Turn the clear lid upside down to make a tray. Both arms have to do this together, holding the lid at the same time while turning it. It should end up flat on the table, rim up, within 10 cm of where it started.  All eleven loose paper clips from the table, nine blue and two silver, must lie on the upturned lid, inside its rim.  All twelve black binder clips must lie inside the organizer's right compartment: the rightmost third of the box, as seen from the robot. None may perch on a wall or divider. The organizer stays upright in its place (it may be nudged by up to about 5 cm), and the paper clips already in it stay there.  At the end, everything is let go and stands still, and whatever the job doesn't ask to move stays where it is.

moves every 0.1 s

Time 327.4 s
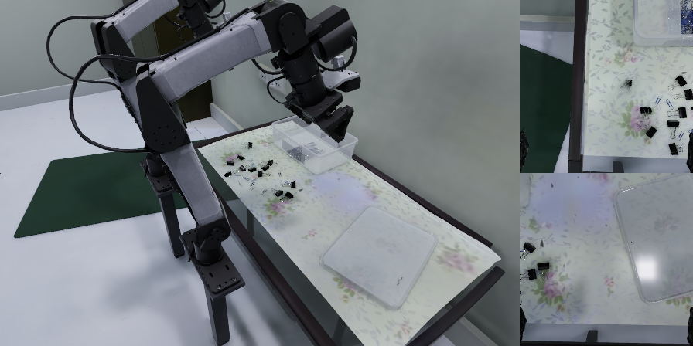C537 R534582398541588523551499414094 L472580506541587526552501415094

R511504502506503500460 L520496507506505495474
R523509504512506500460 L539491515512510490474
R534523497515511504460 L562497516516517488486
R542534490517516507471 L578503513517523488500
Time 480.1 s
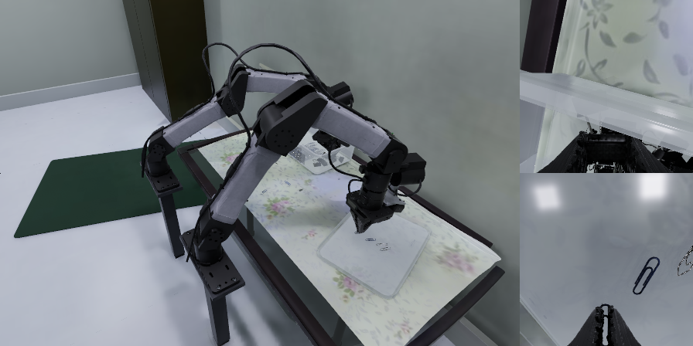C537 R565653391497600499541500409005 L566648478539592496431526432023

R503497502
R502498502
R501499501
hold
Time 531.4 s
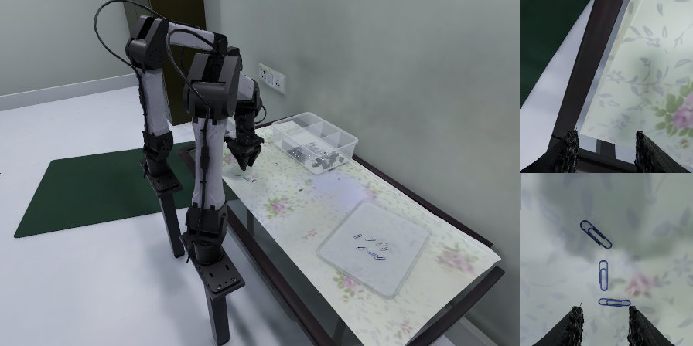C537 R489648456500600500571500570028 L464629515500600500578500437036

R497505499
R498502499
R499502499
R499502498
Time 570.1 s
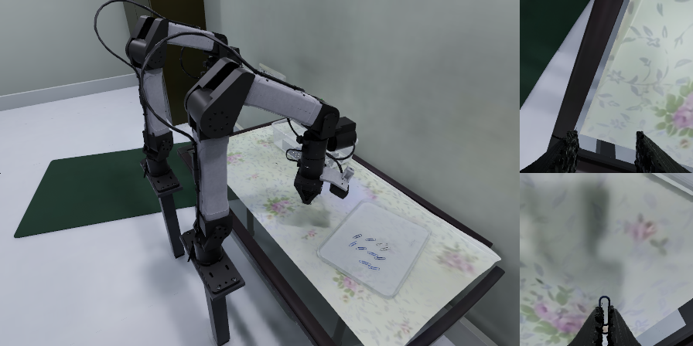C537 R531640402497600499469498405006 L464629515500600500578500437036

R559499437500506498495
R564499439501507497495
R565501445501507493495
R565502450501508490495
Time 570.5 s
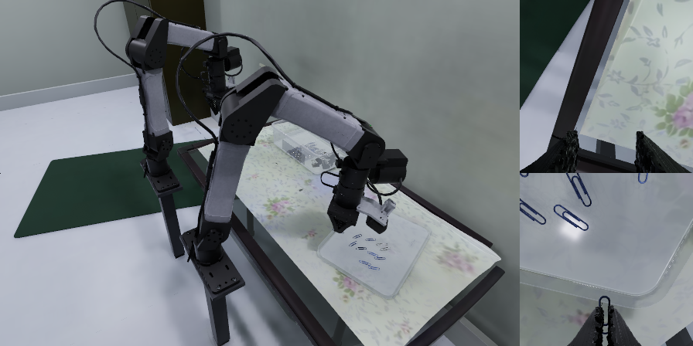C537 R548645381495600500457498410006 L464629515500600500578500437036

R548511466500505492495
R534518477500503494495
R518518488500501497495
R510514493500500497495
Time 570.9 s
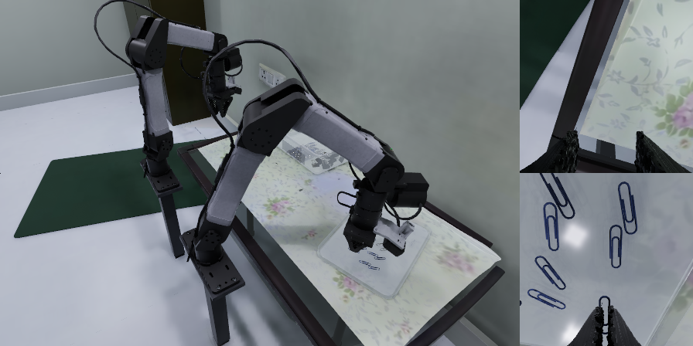C537 R556652375496600500454498411006 L464629515500600500578500437036

R507506496
R505502496
R507498496500501497495
R507497496
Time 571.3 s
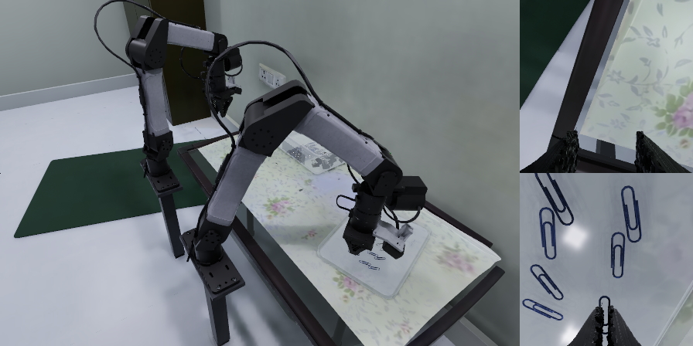C537 R556654375497600500454499411006 L464629515500600500578500437036

R506497496
R506497496
R505497496
R505497497
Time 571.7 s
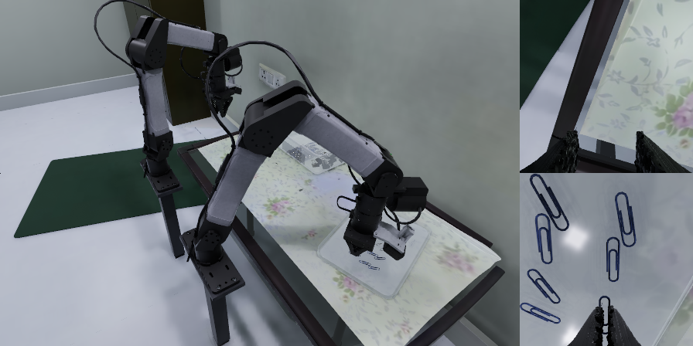C537 R556654374497600500453499411005 L464629515500600500578500437036

R504497499
R504497500
R504497500
R504497500
R503497500
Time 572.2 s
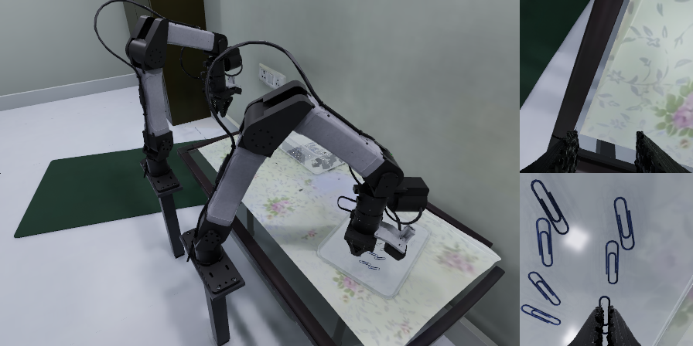C537 R557654373498600500453499412005 L464629515500600500578500437036

R502498500
hold
hold
R493490500500499503514
R485482500500499507513
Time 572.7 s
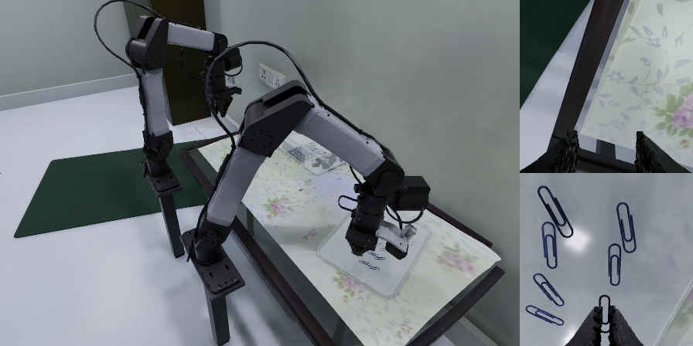C537 R557652373498600500454499411012 L464629515500600500578500437036

R492464504500494502510
R498451508500489497500
R491440528500478489500
R482431546500469484500
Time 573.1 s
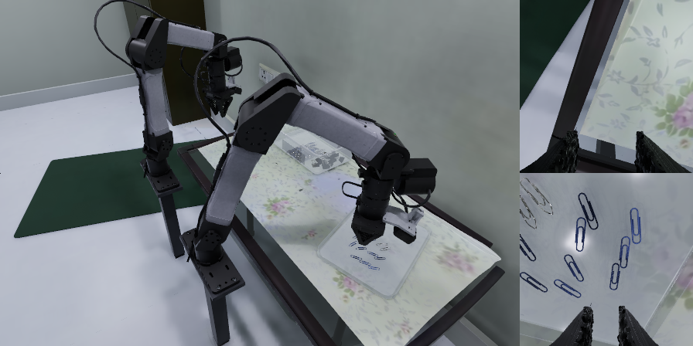C537 R560640377505600501464502407017 L464629515500600500578500437036

R471430562499461482500
R465438565498458483500
R464449560498459485500
R467455556497461485500
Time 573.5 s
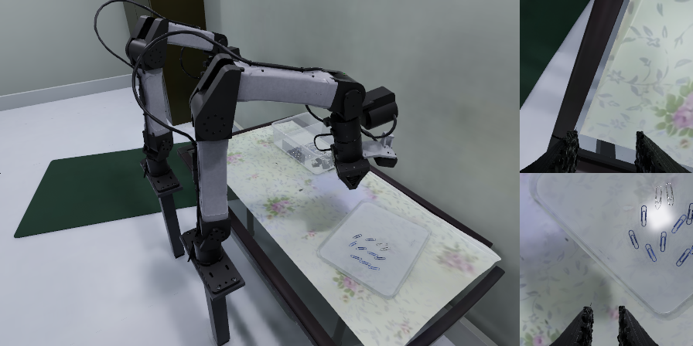C537 R553618399527596509508507401017 L464629515500600500578500437036

R471459551497465486500
R475459547498468485500
R481461537499474486500
R486461531500479486500
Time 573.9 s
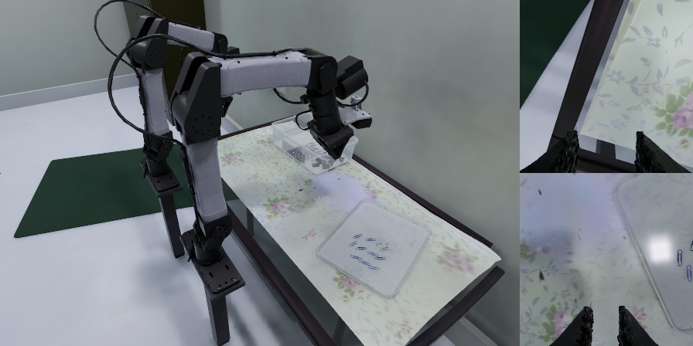C537 R546608415533592518541503409017 L464629515500600500578500437036

R489467521500485488500
R491473516500489491500
R493481507500494493500
R495485502500497495500
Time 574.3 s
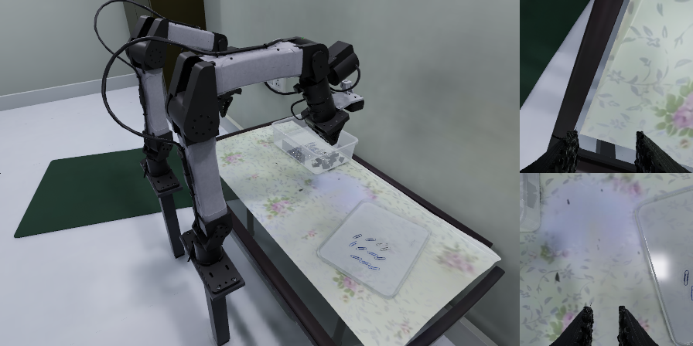C537 R545603421536590523551501414017 L464629515500600500578500437036

R496488499500499496500
R496488499500499496500
R496488499500499495500
R496489499500499495500
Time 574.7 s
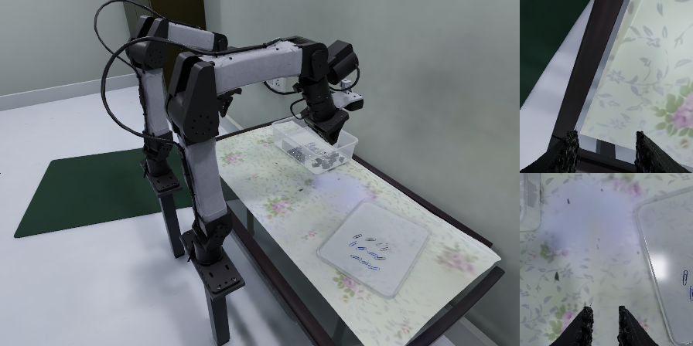C537 R545602421537590523552501414017 L464629515500600500578500437036

R497490499501500496500
R498494499
hold
R500502500
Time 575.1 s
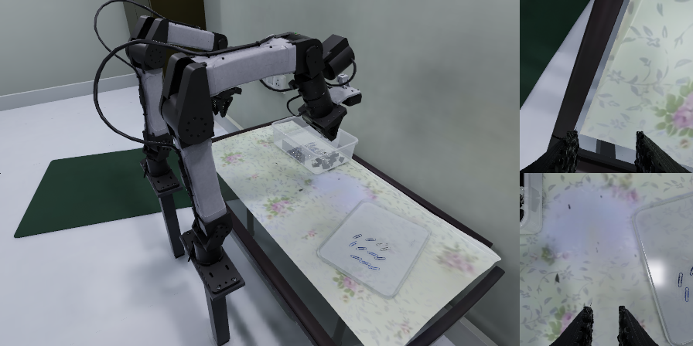C537 R544600420540589524552499414017 L464629515500600500578500437036

R500502501
R500502501
R500502501
R501502500
R501502500
R501502500
R501502500
R501502500
R500502500
R500502500
R500502500
R500502500
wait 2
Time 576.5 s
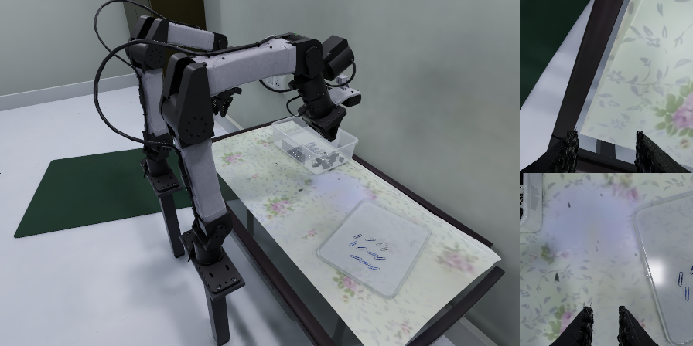C537 R544600420540589523552499414017 L464629515500600500578500437036

hold
hold
hold
hold
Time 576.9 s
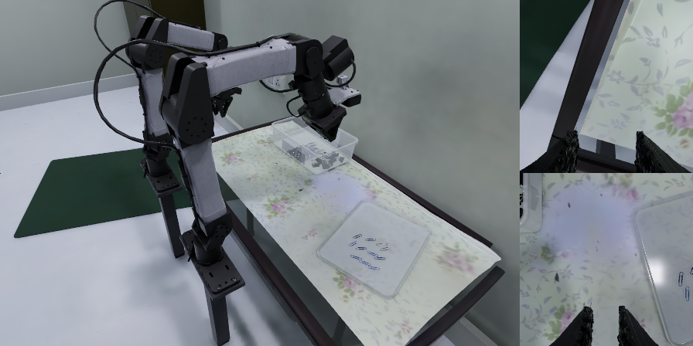C537 R544600420540589523552499414017 L464629515500600500578500437036

hold
hold
hold
hold
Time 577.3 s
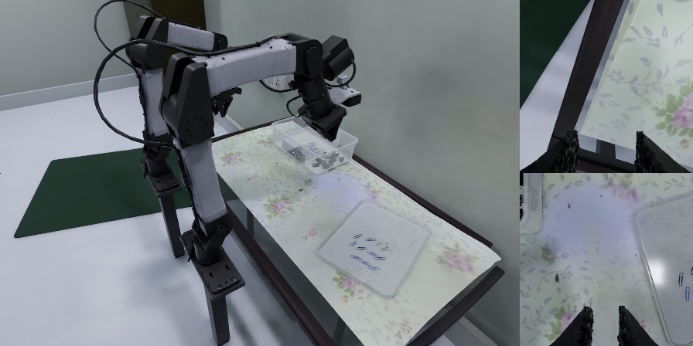C537 R544600420540589523552499414017 L464629515500600500578500437036

hold
hold
hold
hold
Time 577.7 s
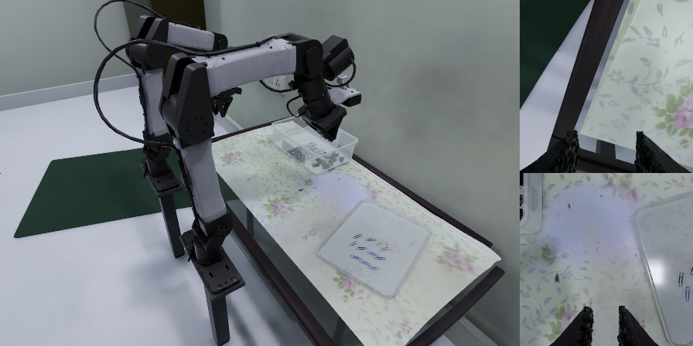C537 R544600420540589523552499414017 L464629515500600500578500437036

done
